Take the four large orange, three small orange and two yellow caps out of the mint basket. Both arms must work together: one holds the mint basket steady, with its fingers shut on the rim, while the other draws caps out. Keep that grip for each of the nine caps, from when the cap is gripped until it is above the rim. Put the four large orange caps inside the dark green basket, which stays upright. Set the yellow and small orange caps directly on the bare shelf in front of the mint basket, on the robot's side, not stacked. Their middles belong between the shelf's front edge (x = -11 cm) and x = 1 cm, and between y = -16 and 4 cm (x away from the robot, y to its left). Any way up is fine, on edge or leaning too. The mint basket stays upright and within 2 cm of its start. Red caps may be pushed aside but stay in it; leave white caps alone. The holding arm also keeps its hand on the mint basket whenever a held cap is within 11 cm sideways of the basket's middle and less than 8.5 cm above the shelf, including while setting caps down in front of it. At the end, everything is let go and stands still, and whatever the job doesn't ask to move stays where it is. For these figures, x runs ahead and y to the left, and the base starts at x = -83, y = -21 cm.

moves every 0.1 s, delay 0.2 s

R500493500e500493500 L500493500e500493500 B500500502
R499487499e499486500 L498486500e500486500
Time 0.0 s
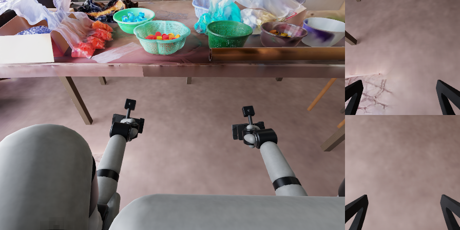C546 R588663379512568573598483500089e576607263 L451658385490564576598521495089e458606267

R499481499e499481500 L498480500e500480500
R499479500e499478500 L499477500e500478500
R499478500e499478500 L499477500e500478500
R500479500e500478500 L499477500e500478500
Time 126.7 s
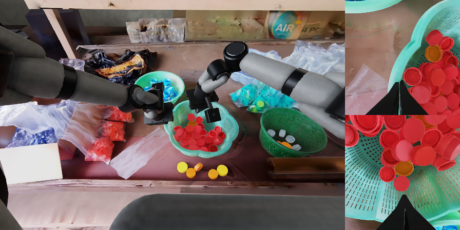C546 R524619368490598515405495469000e584552304 L496622362532583546595470488001e440525295

R498509499
R499508499
R499508498
R498508498
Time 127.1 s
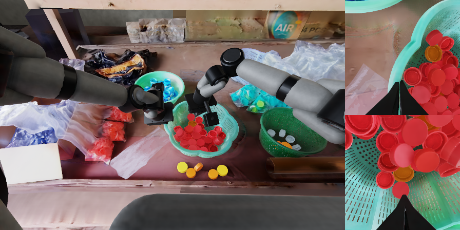C546 R523623368490598515405495469000e582556304 L496622362532583546595470488001e440525295

R499508498
R499505498
R500502498
hold
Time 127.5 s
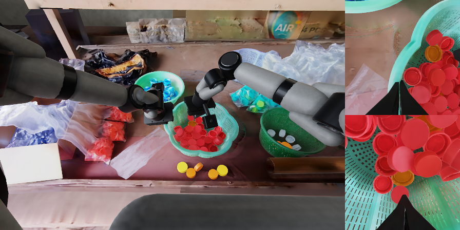C546 R522626369490598515405495469000e581557304 L496622362532583546595470488001e440525295

hold
hold
hold
hold
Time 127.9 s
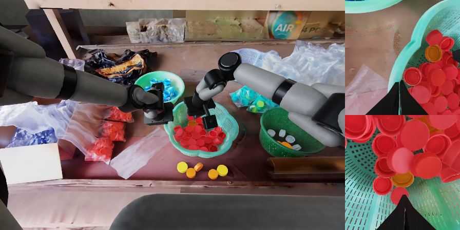C546 R522626368490598515405495468000e581558304 L496622362532583546595470488001e440525295

R492505502
R484512503
R484516502
R489516501
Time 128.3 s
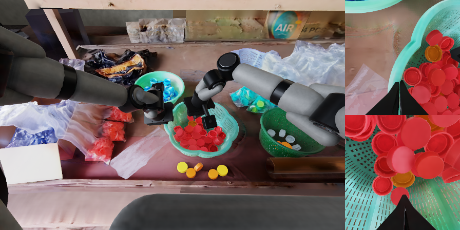C546 R521628369491598515405496469000e579558305 L496622362532583546595470488001e440525295

R497516502
R498516501
R499514500
R497506499
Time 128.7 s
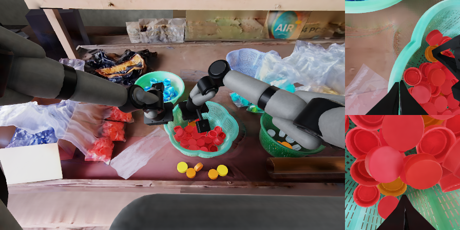C546 R518635370490598515405496468000e574562306 L496622362532583546595470488001e440525295

R498502500
R497503499
R494503498
R494502498
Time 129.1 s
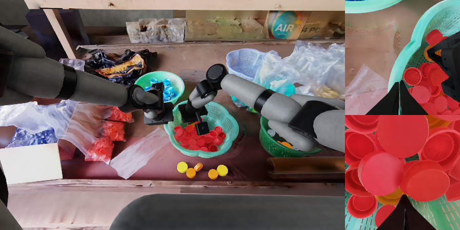C546 R517637371490598515405495468000e573564306 L496622362532583546595470488001e440525295

R494502498
R494502498
R494502498
R496501498
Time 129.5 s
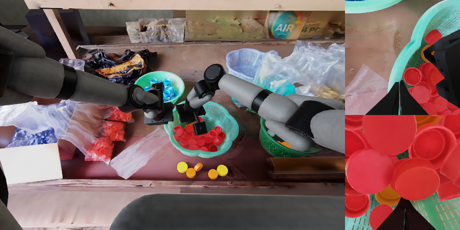C546 R515637370489598515406495468000e571564306 L496622362532583546595470488001e440525295

R499502498
R500502498
R500502498
R500500500
hold
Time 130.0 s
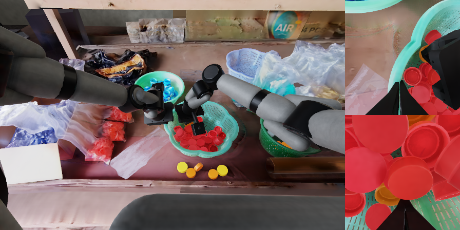C546 R514638370490598515406495468000e570564306 L496622362532583546595470488001e440525295

hold
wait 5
R503491498500499500515
R506482497501498499515
R512477499502493497540
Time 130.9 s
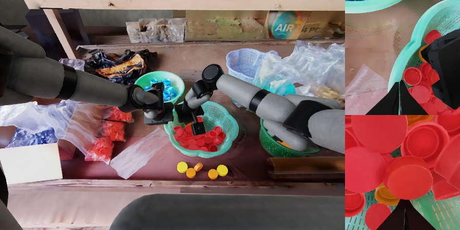C546 R514637370490598514405495468002e571564306 L496622362532583546595470488001e440525295

R518475504504490496535
R511483503503493497521
R505492503502497499505
R500496501
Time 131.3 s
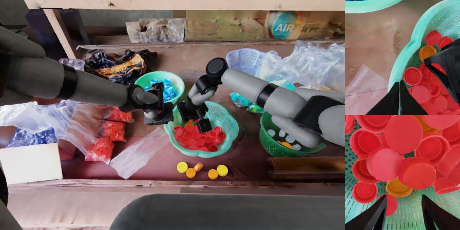C546 R518632369492599515408498461045e574561306 L496622362532583546595470488001e440525295

R499497500
R499495500
R499495500
R499496501
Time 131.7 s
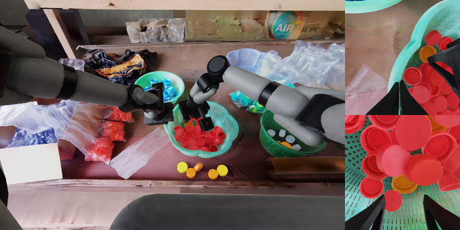C546 R519631370492598516409499459047e575560306 L496622362532583546595470488001e440525295

R500498501
hold
hold
hold
